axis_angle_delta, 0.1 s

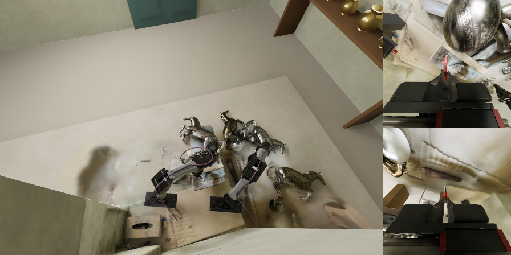R 315 -415 239, 4 2 -100, -84 -54 -5, 7. L 169 -13 350, 11 16 -98, 82 -57 0, 10. Camera -163 3 1672, 47 3 -88, 7 -100 0

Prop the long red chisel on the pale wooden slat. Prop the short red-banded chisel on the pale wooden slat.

right position: -0.5 0.7 3.0; rotation: -0.20 -0.20 0.96 8.7; gripper: 0.0
left position: 0.8 -3.1 0.7; rotation: 0.15 -0.33 -0.93 5.7; gripper: 0.0
